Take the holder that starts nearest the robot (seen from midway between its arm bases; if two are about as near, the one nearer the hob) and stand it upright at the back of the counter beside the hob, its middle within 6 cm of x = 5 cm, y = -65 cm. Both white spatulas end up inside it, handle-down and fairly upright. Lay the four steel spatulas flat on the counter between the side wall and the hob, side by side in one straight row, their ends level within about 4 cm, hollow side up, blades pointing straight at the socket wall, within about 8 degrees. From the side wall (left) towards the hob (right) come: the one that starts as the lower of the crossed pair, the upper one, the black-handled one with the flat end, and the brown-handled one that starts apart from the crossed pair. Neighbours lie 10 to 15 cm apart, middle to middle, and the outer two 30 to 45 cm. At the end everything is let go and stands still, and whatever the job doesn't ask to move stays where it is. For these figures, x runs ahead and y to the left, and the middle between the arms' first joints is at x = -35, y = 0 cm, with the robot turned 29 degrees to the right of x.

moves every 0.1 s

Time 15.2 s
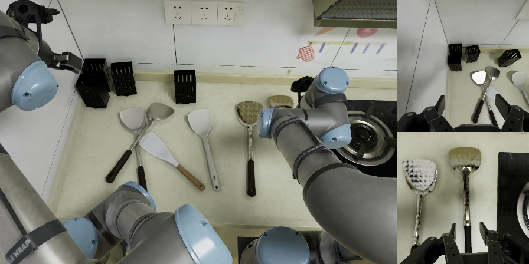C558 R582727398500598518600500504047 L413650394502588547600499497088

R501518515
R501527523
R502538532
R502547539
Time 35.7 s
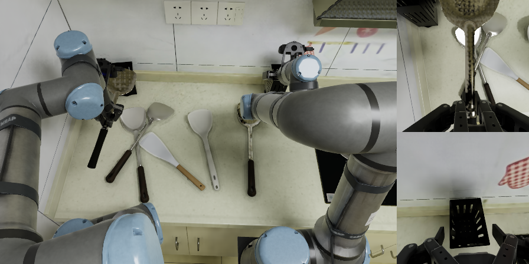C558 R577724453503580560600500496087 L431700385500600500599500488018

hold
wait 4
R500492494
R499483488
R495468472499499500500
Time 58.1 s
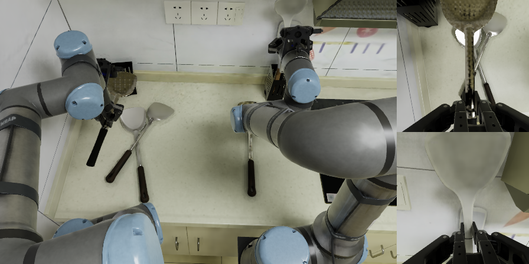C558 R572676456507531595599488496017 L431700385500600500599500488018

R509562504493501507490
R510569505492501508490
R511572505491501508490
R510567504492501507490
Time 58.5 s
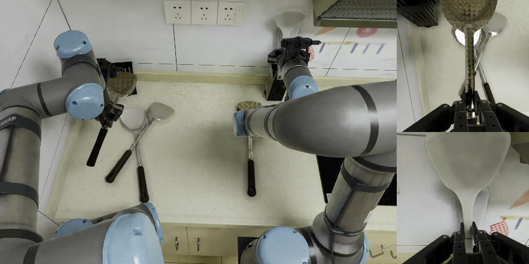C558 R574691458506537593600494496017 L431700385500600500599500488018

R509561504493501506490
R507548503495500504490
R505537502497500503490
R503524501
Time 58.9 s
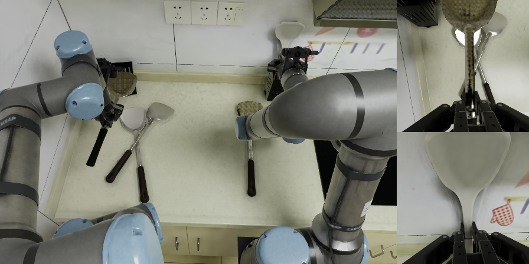C558 R576703458505541591600497496017 L431700385500600500599500488018

R502515501
R501508500500500501525
R501504499500500500525
R500502499500500500525
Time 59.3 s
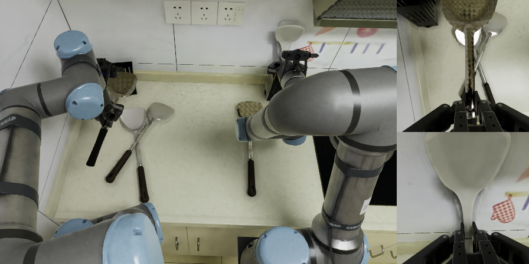C558 R576706458504541591600498496021 L431700385500600500599500488018

R500502499500500500525
R500502499500500500517
R500502499
R500503499
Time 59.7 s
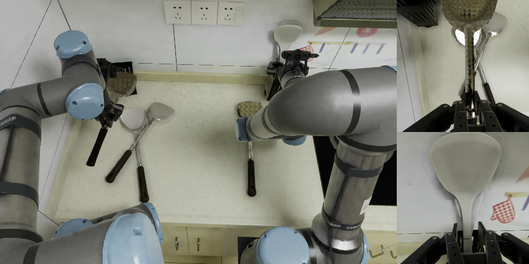C558 R576706458504541591600498496042 L431700385500600500599500488018

R500503499
R500502499
hold
hold
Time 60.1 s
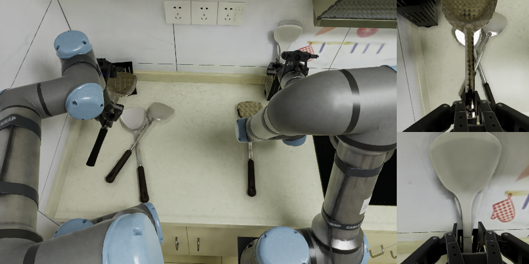C558 R576706458504541591600498496042 L431700385500600500599500488018

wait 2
R500495490 L505502500
R499490480 L511504500
R496480457499500503500 L527511500501500500490
R493471437498499506500 L541518501502499500490
R483468424495498516500 L562527501503499499490
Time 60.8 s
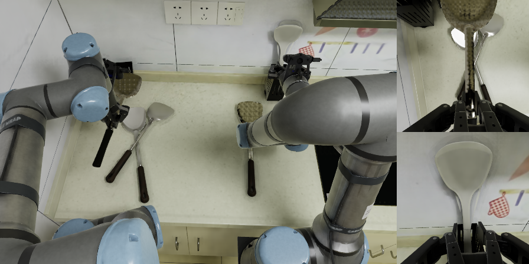C558 R575702449503542591600500496042 L436702385500600501599500488018

R474468417492496526500 L580534501504498499490
R465468414490495536500 L594540501505498499490
R459469414488494543500 L603544501506497499490
R456467413486493547500 L608546500506497499490
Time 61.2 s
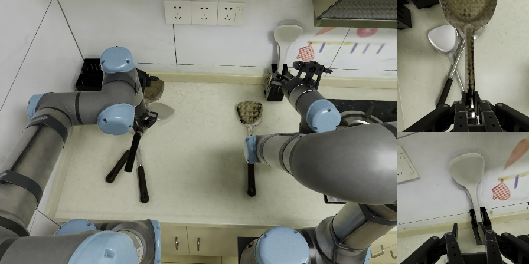C558 R568695430488547587597526499042 L457711386500600505599500490018

R454465413485493549500 L611548499506497499490
R453461412485493550500 L612548499506497500490
R453458412485493550500 L612549499506497500490
R454454412485493550500 L613549499506497500490
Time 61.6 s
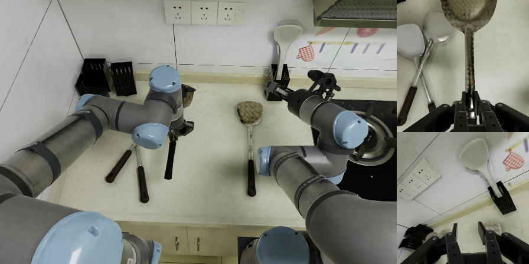C558 R558687412466548581581559499042 L480721386500600509600500492018

R455451412485493550500 L613548500506497499490
R457449414485493549500 L604549500506498499490
R459447415485492549500 L594551500505498499490
R465451424487493544500 L568552499504498499490
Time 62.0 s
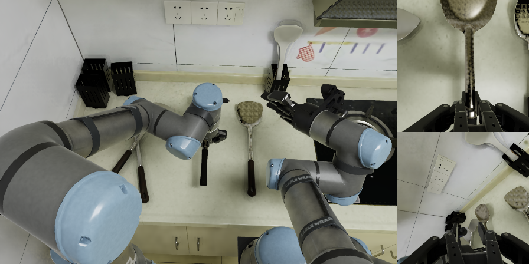C558 R546674389441536572546589493042 L508734386501599514600500494018

R470455432488494539500 L545553499
R478464447491495530500 L526545499
R484473460494496522500 L513537500
R490482474496497514500 L506525499
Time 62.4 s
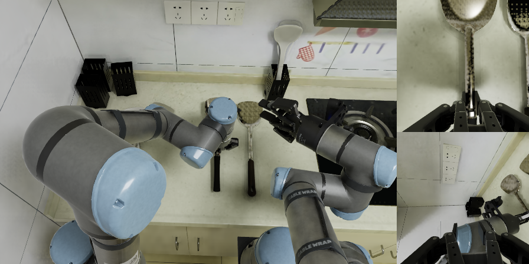C558 R540665376430525567522597488042 L516744386501599516600500495018

R494489485498499508500 L502516499
R497494492499499504500 L501508499500500501521
R499497496 L500503499500500501521
R499498498 L500501500500500500521
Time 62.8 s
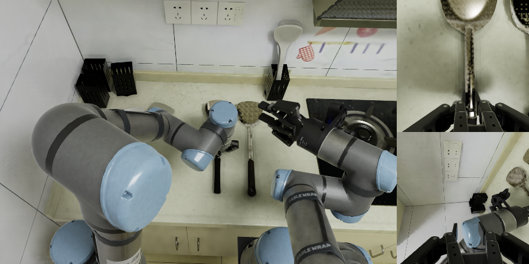C558 R539663372428521566516598486042 L517748386501599516600500496022

L500500500500500500521
L500500500500500500514
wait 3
L500483500
L499466500
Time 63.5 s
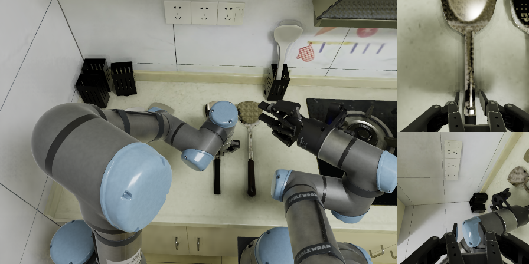C558 R539662372427521566516598486042 L517747386501599516600500496039

L479457499499504500500
L458452498498507501500
L430461497496511501500
L408471494495514501500
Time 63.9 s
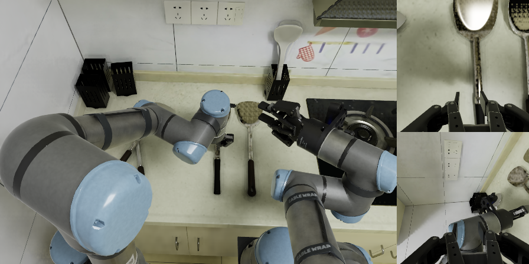C558 R539662372427521566516598486042 L511738386501599515600500492039

L393479493494517502500
L385485492493518502500
L382487492493519502500
L380489491493519501500
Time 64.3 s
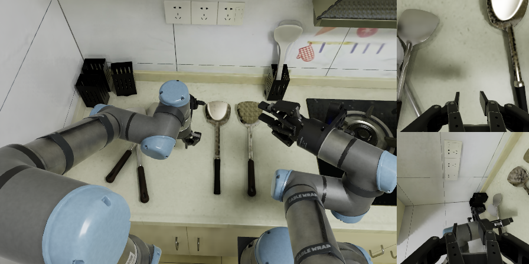C558 R539662372427521566516598486042 L481732385501600509597501476039

L381490491493519501500
L382490491494518501500
L393491491494517501500
L404492492495515501500
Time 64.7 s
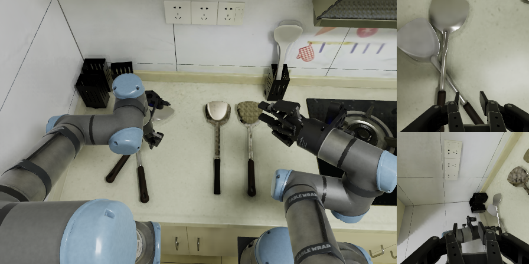C558 R539662372427521566516598486042 L453729384500600503592501462039

L426494493496512501500
L444495495497509501500
L464497496498505501500
L478498497499503500500
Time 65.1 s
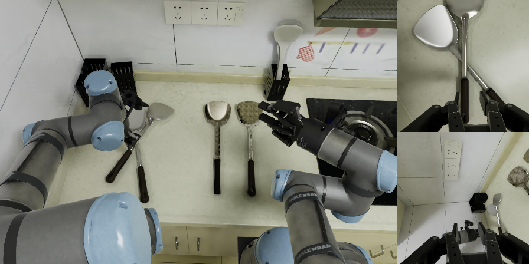C558 R539662372427521566516598486042 L439728383500600501589500454039

L488499498
L494500499
L497500499
hold
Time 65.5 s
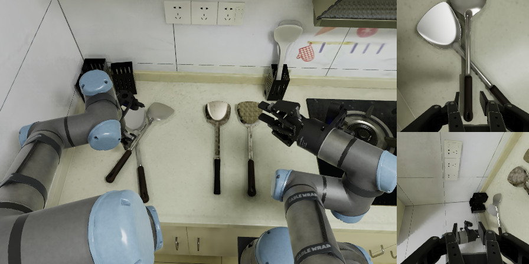C558 R539662372427521566516598486042 L436728382500600500588500453039

hold
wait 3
L501507500
L500513499
L500530499
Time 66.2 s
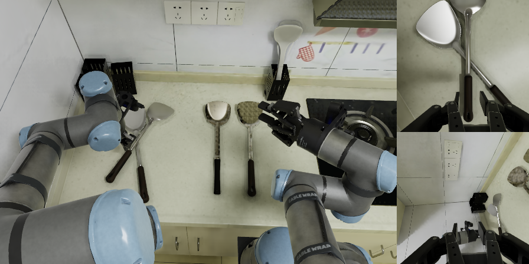C558 R539662372427521566516598486042 L436729382500600500588500453039

L499545498
L499551498
L499553498
L499544498
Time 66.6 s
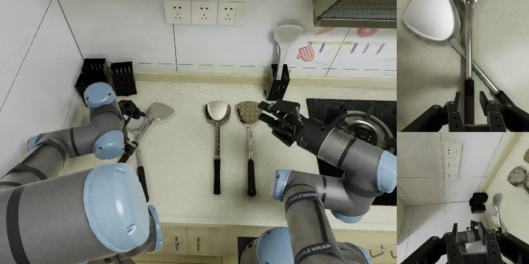C558 R539662372427521566516598486042 L436740382500600500588500453039

L500535499
L500524499
L500517500
L500510500500499500461
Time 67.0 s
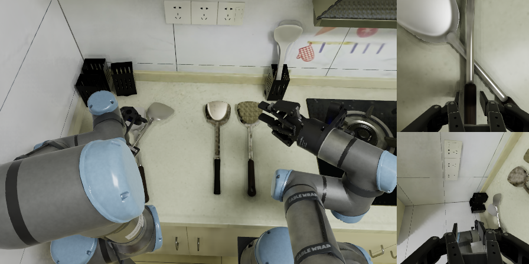C558 R539662372427521566516598486042 L436747381500600500588500453039

L500506500500499500461
L500503500500499500461
hold
L500501500500500500475
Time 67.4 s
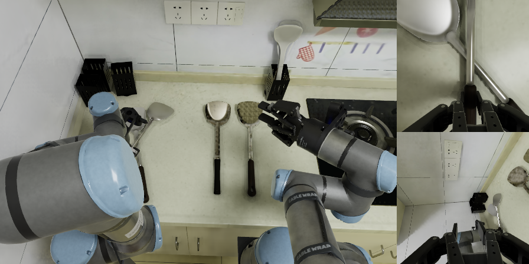C558 R539662372427521566516598486042 L436748381500600500589500454024

L500501500500500500476
L500501500499500500476
L500501500499500500476
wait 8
L502496498
L504492497
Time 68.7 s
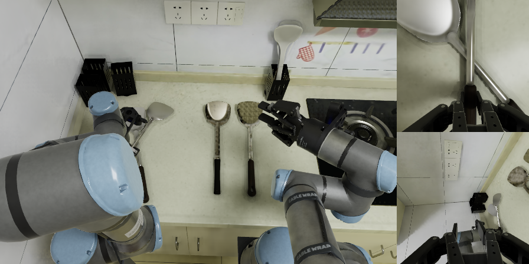C558 R539662372427521566516598486042 L436748381500600500589500454024

R500501501 L506478496
R499501501 L507465498
R498501502 L515450501499501498490
R497501503 L523439503497501495490
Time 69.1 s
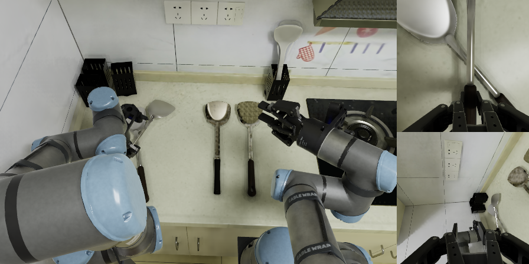C558 R539662372428521566516598486042 L438741381501600499589499454024

R496501503 L541432508492502488490
R496502504 L558428512488502482490
R495502505 L571427514484503476490
R495502505 L579427515481503473490
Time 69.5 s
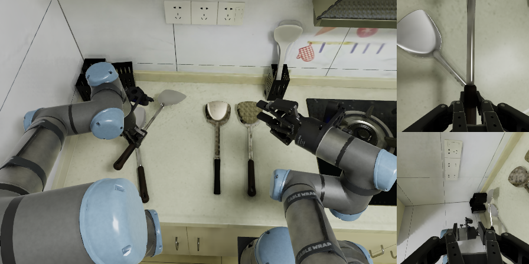C558 R538663373428521566516598486042 L450725383514599490587483453024

R494502506 L583430511478504469490
R493502506 L584432507477504467490
R492503507 L582436501475505464490
R491503507 L580439496474505463490
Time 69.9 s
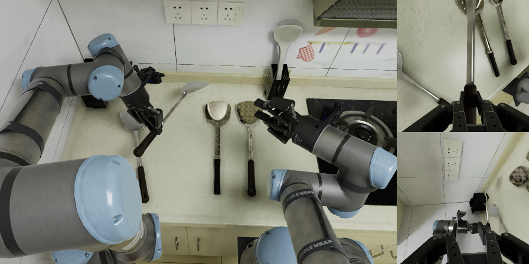C558 R536663375428521566516598486042 L470709385539588471576452456024

R491503508 L577441491473505461490
R491503508 L574443488472505460490
R492502507 L571443486471505458490
R493502507 L568443486471504458490
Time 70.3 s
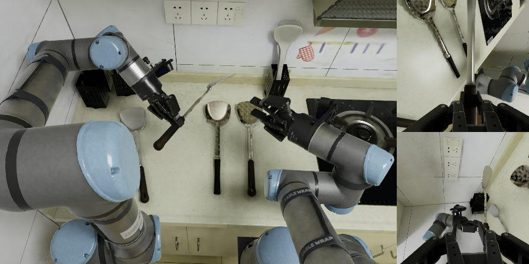C558 R534663376428521566516598486042 L486698382559566453557425466024

R494502506 L564441488471504458490
R494502505 L561440490471504458490
R495502505 L556440493471504459490
R495502504 L552441495471504459490
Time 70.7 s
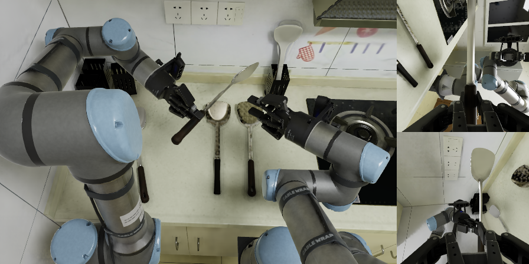C558 R533664378428521566516598486042 L501684379574528438524404486024

R496502504 L544447498474504464490
R496501503 L538453500477503468490
R497501502 L528463502483502475490
R498501501 L521472502487501481490
